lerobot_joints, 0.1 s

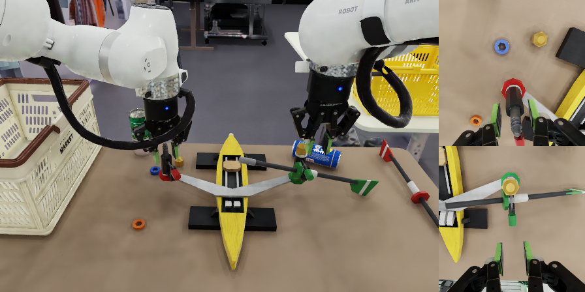R joints 10 -5 11 -118 1 114 17, 490 -208 195, -1 0 -100, 10 -100 0, 33. L joints -27 17 1 -103 0 121 -53, 569 130 106, 0 0 -100, 47 -88 0, 41. Camera -93 -8 585, 83 1 -56, 2 -100 2
{"right_j1.pos": 10.1, "right_j2.pos": -5.2, "right_j3.pos": 11.4, "right_j4.pos": -118.4, "right_j5.pos": 1.3, "right_j6.pos": 113.8, "right_j7.pos": 16.5, "right_grip.pos": 37, "left_j1.pos": -27.0, "left_j2.pos": 16.7, "left_j3.pos": 1.4, "left_j4.pos": -102.9, "left_j5.pos": -0.2, "left_j6.pos": 120.7, "left_j7.pos": -52.6, "left_grip.pos": 47}

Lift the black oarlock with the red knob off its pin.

{"right_j1.pos": 10.1, "right_j2.pos": -5.2, "right_j3.pos": 11.4, "right_j4.pos": -118.4, "right_j5.pos": 1.3, "right_j6.pos": 113.8, "right_j7.pos": 16.5, "right_grip.pos": 37, "left_j1.pos": -27.0, "left_j2.pos": 17.0, "left_j3.pos": 1.3, "left_j4.pos": -103.3, "left_j5.pos": -0.3, "left_j6.pos": 121.5, "left_j7.pos": -52.5, "left_grip.pos": 46}
